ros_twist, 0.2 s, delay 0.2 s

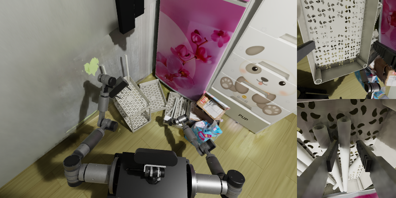R 584 -156 31, 47 4 -88, 22 96 16, 29. L 581 237 421, 27 -32 -91, 58 -70 42, 91. Camera -90 32 1486, 52 2 -86, 8 -100 3

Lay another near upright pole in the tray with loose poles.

right_twist: {linear: {x: -0.029, y: -0.005, z: 0.160}, angular: {x: 0.00, y: 0.01, z: 0.00}}
right_gripper: {position: 0.029}
left_twist: {linear: {x: 0.000, y: 0.000, z: 0.000}, angular: {x: 0.00, y: 0.00, z: 0.00}}
left_gripper: {position: 0.092}
